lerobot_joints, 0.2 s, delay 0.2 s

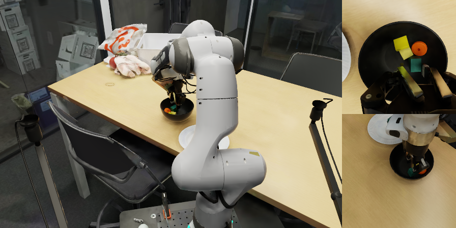R joints -3 30 5 -100 -4 132 66, 674 18 56, 4 0 -100, 89 46 3, 43. Camera -515 197 842, 81 -11 -57, -13 -99 -1
{"j1.pos": -2.6, "j2.pos": 29.7, "j3.pos": 4.7, "j4.pos": -100.0, "j5.pos": -4.4, "j6.pos": 132.2, "j7.pos": 66.2, "grip.pos": 49}

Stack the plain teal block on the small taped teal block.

{"j1.pos": -3.0, "j2.pos": 32.8, "j3.pos": 4.9, "j4.pos": -98.5, "j5.pos": -4.5, "j6.pos": 135.3, "j7.pos": 64.6, "grip.pos": 50}
